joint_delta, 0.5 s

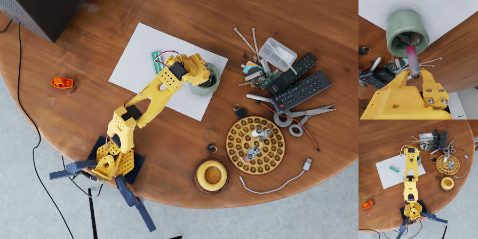R joints 22 22 -32 67 72, 295 -115 126, 52 -22 -82, 62 76 19, 16. Camera -10 -197 880, 19 10 -98, 45 -89 0

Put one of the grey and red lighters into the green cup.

R491478725298500484
